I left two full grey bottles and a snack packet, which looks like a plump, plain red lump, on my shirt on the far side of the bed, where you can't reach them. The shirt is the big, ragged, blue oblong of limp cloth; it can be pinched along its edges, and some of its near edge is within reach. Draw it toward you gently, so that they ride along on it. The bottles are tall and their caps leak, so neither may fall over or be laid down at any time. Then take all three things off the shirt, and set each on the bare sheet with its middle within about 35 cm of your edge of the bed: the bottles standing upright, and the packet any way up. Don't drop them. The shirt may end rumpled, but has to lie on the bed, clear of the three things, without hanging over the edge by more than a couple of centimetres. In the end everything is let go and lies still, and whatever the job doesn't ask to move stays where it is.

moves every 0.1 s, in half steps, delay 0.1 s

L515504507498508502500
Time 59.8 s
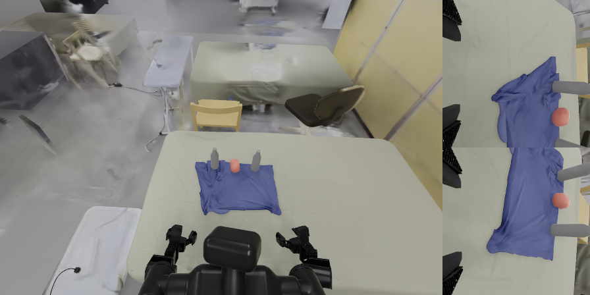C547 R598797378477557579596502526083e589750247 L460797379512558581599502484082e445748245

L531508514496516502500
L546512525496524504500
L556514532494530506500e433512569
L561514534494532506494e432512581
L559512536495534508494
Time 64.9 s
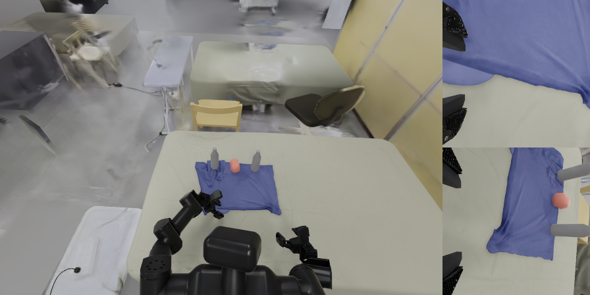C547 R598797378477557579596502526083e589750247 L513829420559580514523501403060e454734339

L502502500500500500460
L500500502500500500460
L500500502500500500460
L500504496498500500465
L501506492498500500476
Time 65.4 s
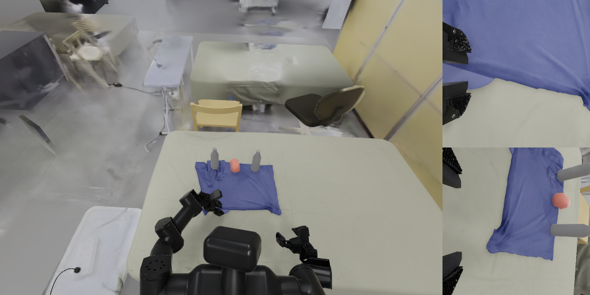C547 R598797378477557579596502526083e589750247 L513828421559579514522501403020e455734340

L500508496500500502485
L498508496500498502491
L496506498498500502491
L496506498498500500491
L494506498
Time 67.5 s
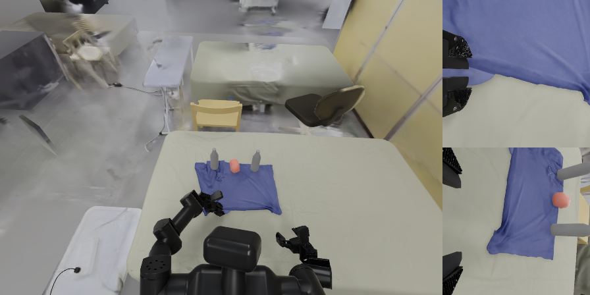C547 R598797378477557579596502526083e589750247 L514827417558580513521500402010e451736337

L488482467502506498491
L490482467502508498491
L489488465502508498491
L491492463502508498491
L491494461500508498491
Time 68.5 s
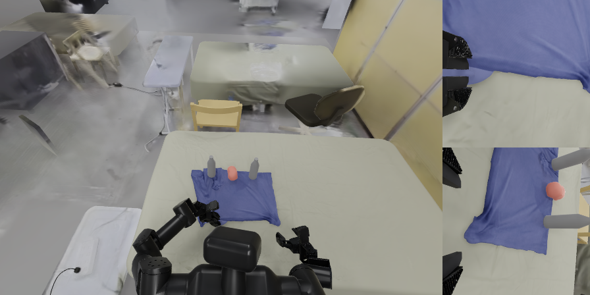C547 R598797378477557579596502526083e589750247 L508826399559580507511500401009e432740326

L491492461502508498492
L491494459502508498492
L491494459500508500492
L491494461500508500492
L493492460502508498492
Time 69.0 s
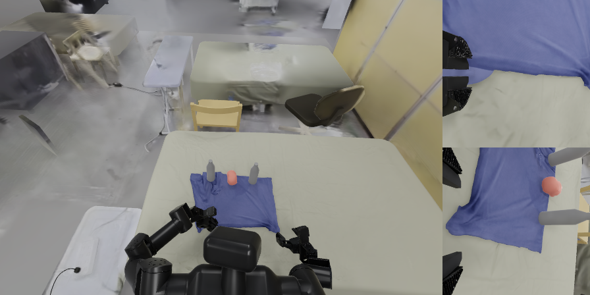C547 R598797378477557579596502526083e589750247 L505826389559580503506500400009e425740320

L493494458502506498492
L493492458
L493492460
L491492461
L489492461
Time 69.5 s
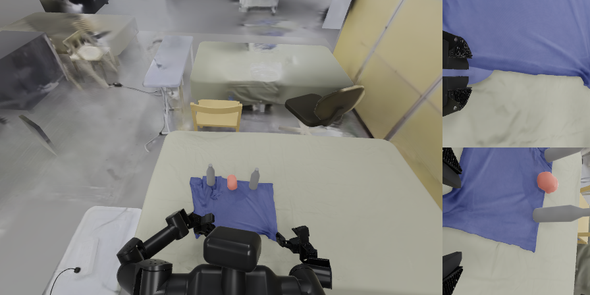C547 R598797378477557579596502526083e589750247 L503826380560580502503500400009e419739314

L489492461
L489494463
L489494463
L489492461
L489492461
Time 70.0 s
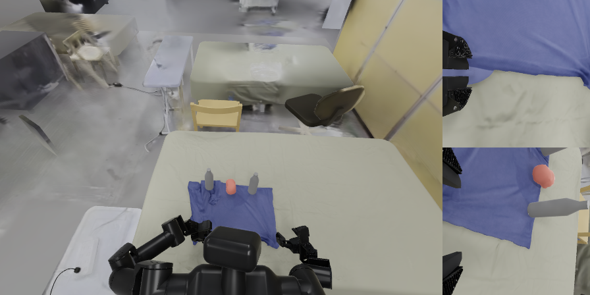C547 R598797378477557579596502526083e589750247 L499826369560580502503500400009e412737308

L489492461500504498492
L489494461
L489492463
L491492461
L489490463
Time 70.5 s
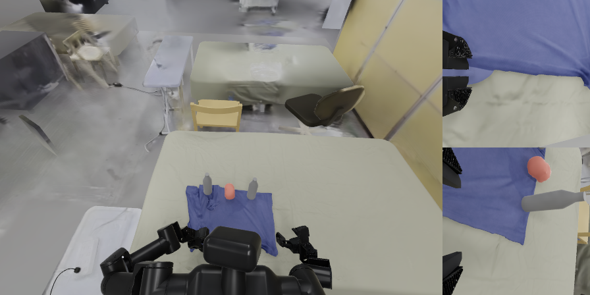C547 R598797378477557579596502526083e589750247 L496826360560580501502500400009e407735302

L489492461
L489492461
L491492461
L491490463
L489490463
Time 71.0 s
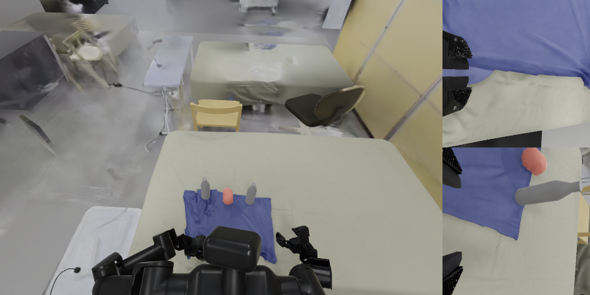C547 R598797378477557579596502526083e589750247 L493826350560580502502500400009e402730297

L489492461
L489492461
L489492461500504498492
L489492459
L491492459e484482477
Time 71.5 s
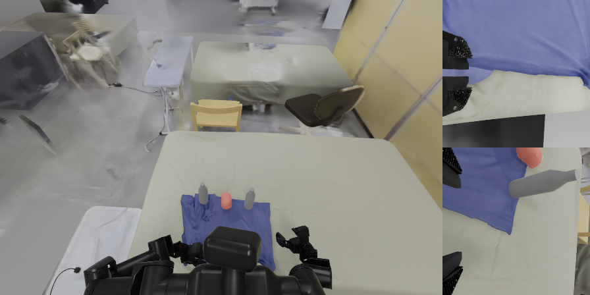C547 R598797378477557579596502526083e589750247 L489826341560580501502500400009e398726292

L496494472e491490483
L496492478
L497490482
L494492478
L499492486
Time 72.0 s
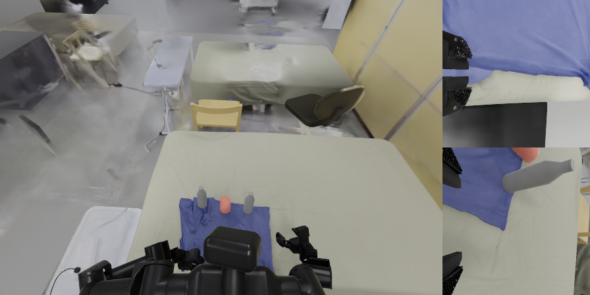C547 R598797378477557579596502526083e589750247 L487826334560580501501500400009e395723289

L499492486
L499492486
L499492484
L499492484
L499492484
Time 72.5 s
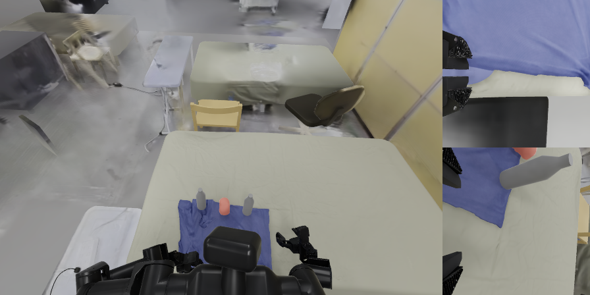C547 R598797378477557579596502526083e589750247 L486826331560580501501500400009e394721288

L501492488
L504492494
L506490500
L504490500
L504492500
L504492500
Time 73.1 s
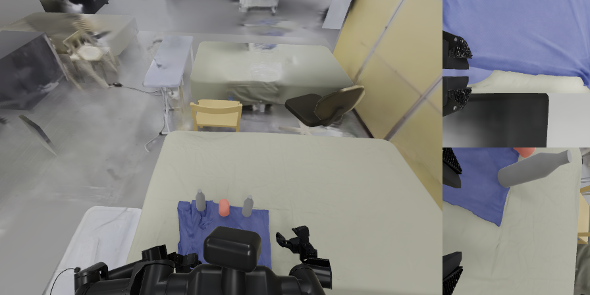C547 R598797378477557579596502526083e589750247 L485826330560580501501500400009e394720288

L504494500
L504494500
L504496502
L504498502
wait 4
L502498502502502500525
L502498502502502500525
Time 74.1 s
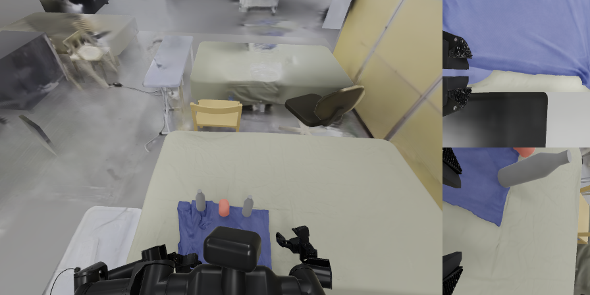C547 R598797378477557579596502526083e589750247 L486825329560580500500500400011e393720288

L500500502500500500521
L498502502500500500509
hold
hold
hold
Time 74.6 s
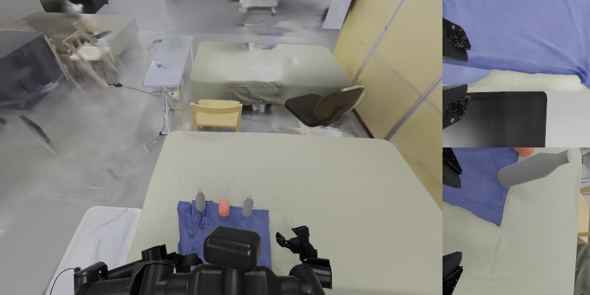C547 R598797378477557579596502526083e590750247 L486825329560580500500500400032e393719288

hold
R492498503 L496482504500500500509
R484496505 L495462508500500500509
R473492510e524492498 L487448521500496500516
R469490512e534490498 L482448531502494500512
R465492509 L481456547506482498512
R461492509 L480464556506470498507
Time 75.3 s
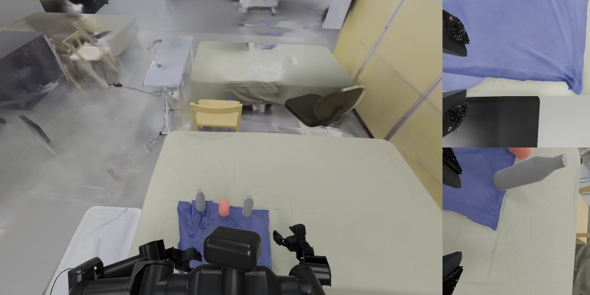C547 R593796380478557579597502526083e593749247 L485814336562578506507502400050e390713289

R461488513502498500500 L482470555504468496507
R463486515e523496506 L484472557504470496505
R463488515e529494508 L482474559506468496506
R463490513 L482476559506468496505
R459488511502498500500 L484476557506470494506
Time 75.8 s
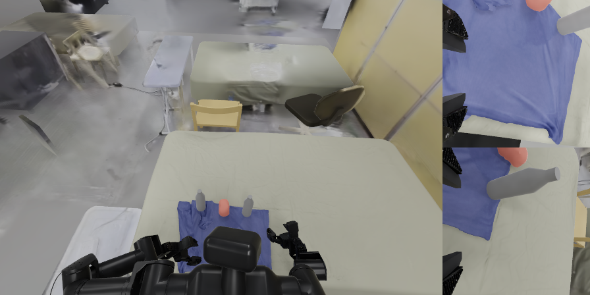C547 R585793383477557579596502526083e596749249 L482807351562574526533505406058e389709289

R461486513 L484474559506470494505
R463488513e513502513 L480476562504468496506
R463488515e519500517 L480476562504468496505
R463490513 L486474561506468494506
R461488513502496500500 L492472561506468494505
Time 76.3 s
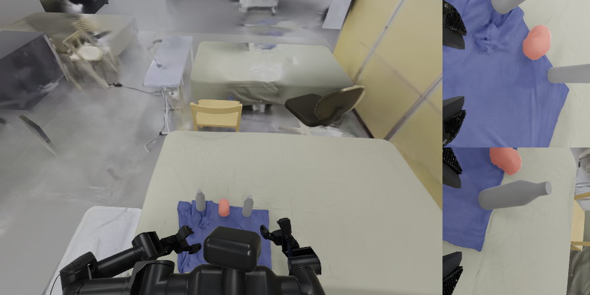C547 R575791386477556580596501527083e597750253 L478800369554569548561507421066e389710289

R461486513 L494472559505468492506
R463488513 L494472561505470492505e513534491
R461488515 L494472563505470492506e517542491
R463488517e508506524 L490474561505468492505
R463490519e512504525 L490474561506468494506
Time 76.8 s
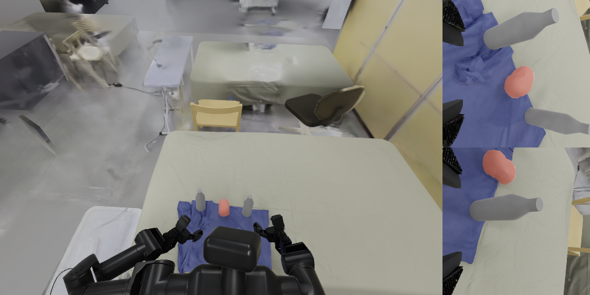C547 R566788389476555580596501528083e595753258 L475793385542563565581506442074e392717289

R467494520 L490474561506468494505
R467500522502498500500 L494476563505470492506
R474500524 L496484558506474494505
R483502517 L499490540504482496500
R489502515e511500519 L502494532502484496500
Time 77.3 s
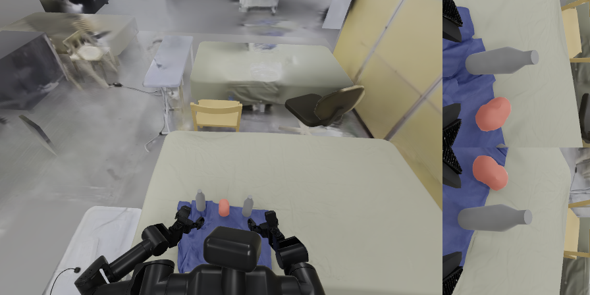C547 R559787394476554580596500529083e595754264 L473788399528557577593504463082e398727290

R493506515e515498519 L500500530502482496500
R495504516 L504500528502484496500
R493502513 L504504522502488496500
R495502508 L503502516502492498500
R497502508 L501504514502492498500
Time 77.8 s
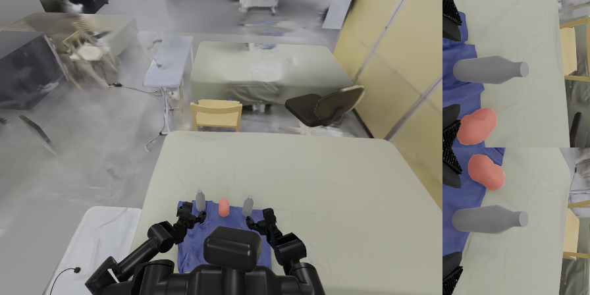C547 R558788397476554580596500529083e597755268 L473788406520555581597502474082e404734292

R497504508e513498509 L503504514502492498500
R497504508e517496511 L503506514500492498500
R499504508 L505504514500492498500
R498502506 L503502508
L504504502
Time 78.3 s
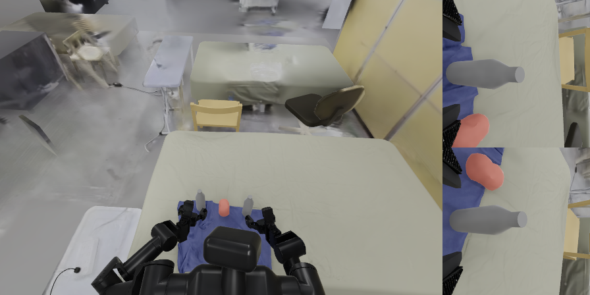C547 R557789399476555580596500528083e598755270 L474788409516554582598501480082e407737293

Le506506496
hold
hold
L502502496
hold
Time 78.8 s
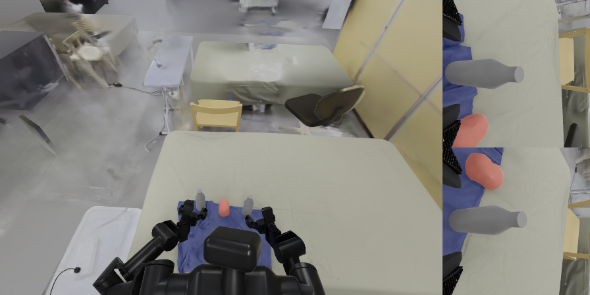C547 R557789399476555580596500528083e598755271 L474788409516554583598501481082e408738293

hold
hold
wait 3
R495508514 L503508514
R492516529 L506516528
R489524539 L509524539
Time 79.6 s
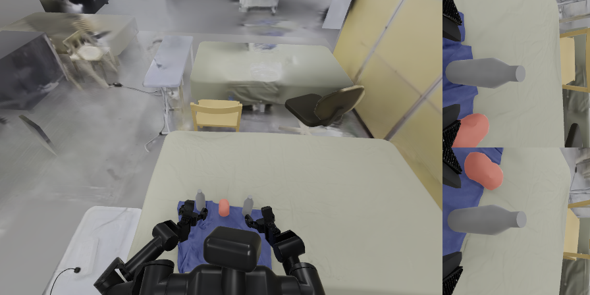C547 R557790402476555580596500528083e597755274 L474790411516555582598501481082e410740294

R485526543 L509526545
R485528541 L509526543
R485526539e501500538 L507524542
R487528537e503498538 L507524542
R491528537 L507524542
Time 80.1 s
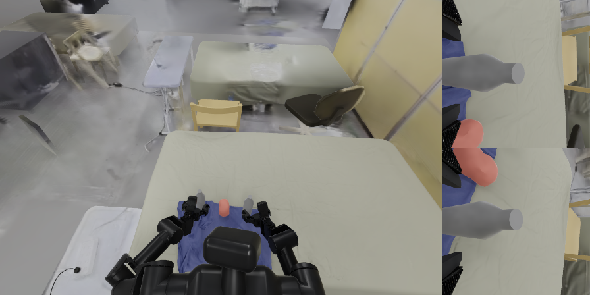C547 R554796411476554580596501528083e595756282 L476796420516555582598501481082e416743300

R489528537 L509524541
R487526537 L509524541
R488522533 L507518536
R490518527 L504514530
R493510515500498500460e507496518 L503508518502500500460
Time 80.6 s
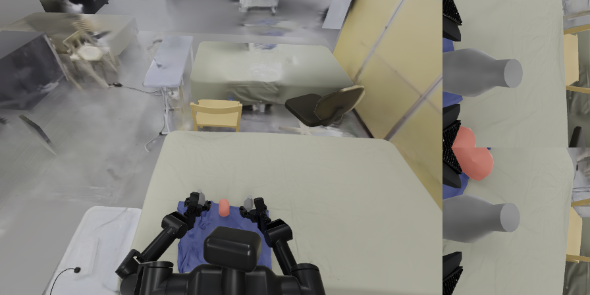C547 R551802421476555580596500528083e593756290 L478803430516555582598501481082e423746306

R496504504502498500460e513496507 L503502508502500500460
R502502500502500498460 L500500502500500500460
R498502498500500500460 L500500502500500500460
R500502496498500500460 L500500502500500500460
R500502496498500500460 L500500500500500500460
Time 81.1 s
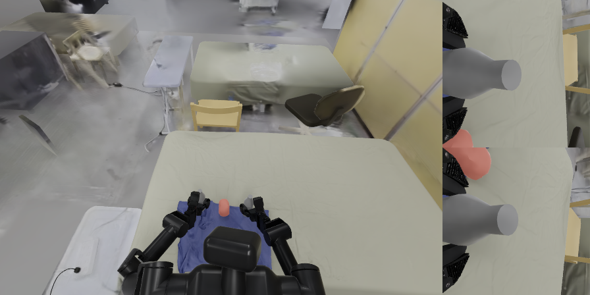C547 R551802421476554581596500529059e594756292 L478803431516554582598501481059e424746307

R500502498500500500460 L500500500500500500460
R500490498 L500486500
R500476498 L500472500
R500458502 L498458502
R502446506 L488450505
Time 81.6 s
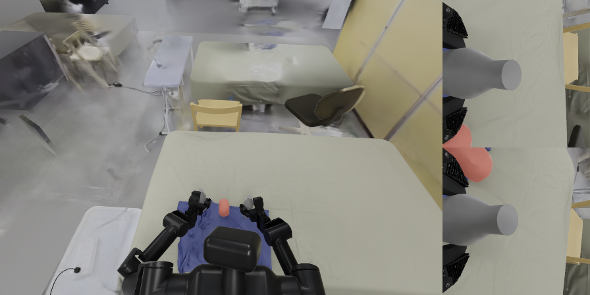C547 R550801420476555580596500529059e595756292 L480800430517555582598500480059e424746307

R503460508 L486466505e494498496
R503478508e513494509 L488484505e500502496
R502492504e513496507 L492498501
R502492504
R498494504
